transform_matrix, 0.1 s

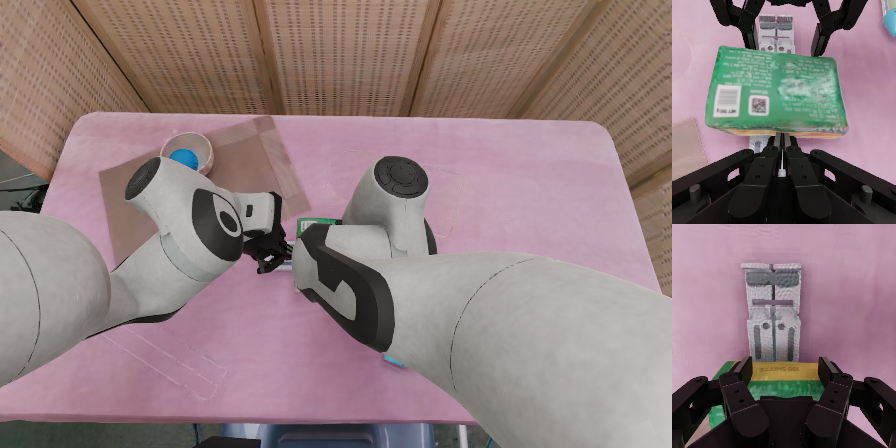R 489 -22 63, -2 16 -99, -100 -7 1, 68. L 483 100 72, 0 -47 -88, -100 -7 4, 2. Camera 275 -8 762, 37 2 -93, 7 -100 1
right matrix: 0.070 -0.997 -0.021 0.489 -0.984 -0.073 0.165 -0.022 -0.166 0.009 -0.986 0.063; gripper: 0.068
left matrix: 0.083 -0.997 -0.004 0.483 -0.878 -0.071 -0.474 0.100 0.472 0.043 -0.881 0.072; gripper: 0.002

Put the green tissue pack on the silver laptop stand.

right matrix: 0.070 -0.997 -0.012 0.502 -0.981 -0.071 0.179 -0.010 -0.179 0.000 -0.984 0.052
left matrix: 0.062 -0.998 0.032 0.501 -0.861 -0.070 -0.503 0.083 0.504 0.004 -0.864 0.064; gripper: 0.000
